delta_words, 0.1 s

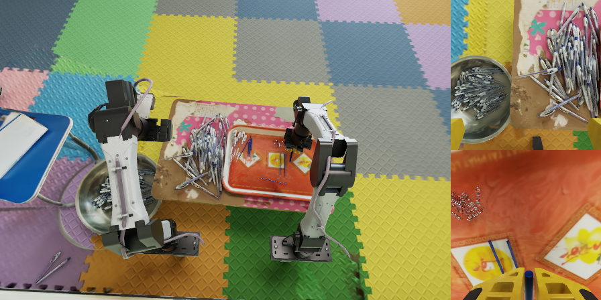R 276 925 487, -1 100 -3, 95 0 -30, 6. L -222 667 416, 4 88 48, 100 -1 -5, 94. Camera 984, 1 89 46, 100 -1 0

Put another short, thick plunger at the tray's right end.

R right 35 away 5 tipaway 1 ccw 5 close 6 L right 0 tipaway 0
